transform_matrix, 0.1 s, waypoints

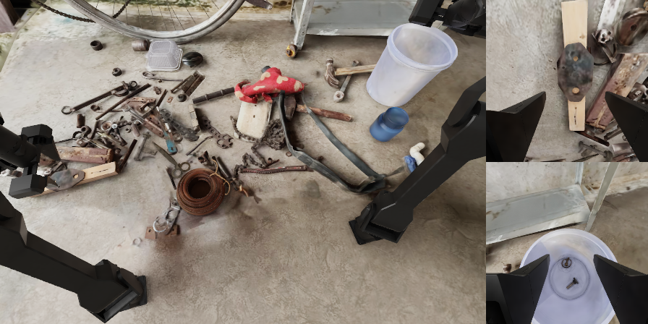R 437 -617 259, 58 -42 -70, -57 -82 1, 56. L 339 470 84, -3 -1 -100, 100 1 -3, 76. Camera -11 38 653, 41 -11 -91, -24 -97 0
right matrix: 0.576 -0.571 0.584 0.437 -0.393 -0.821 -0.415 -0.617 0.717 0.010 -0.697 0.259; gripper: 0.056
left matrix: -0.013 1.000 -0.028 0.339 1.000 0.013 -0.007 0.470 -0.006 -0.028 -1.000 0.084; gripper: 0.076

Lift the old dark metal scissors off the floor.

right matrix: 0.572 -0.580 0.580 0.437 -0.399 -0.815 -0.421 -0.616 0.717 0.010 -0.697 0.258; gripper: 0.055
left matrix: 0.088 0.996 -0.032 0.349 0.996 -0.088 -0.011 0.437 -0.014 -0.031 -0.999 0.079
